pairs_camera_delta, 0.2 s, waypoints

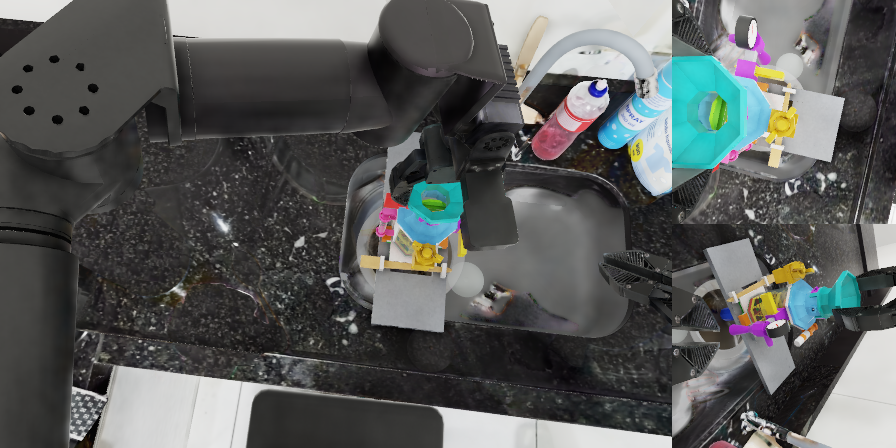R 379 59 689, -66 -30 69, 60 -76 24, 10. L 141 -39 699, 1 31 95, -100 9 -2, 90. Camera 884, 0 -31 -95

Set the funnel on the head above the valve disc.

R: position x=+0 y=+0 z=+0 grip=-1 | L: position x=+0 y=-1 z=+1 rotation rx=+0.0 ry=+1.4 rz=+5.8 grip=-15
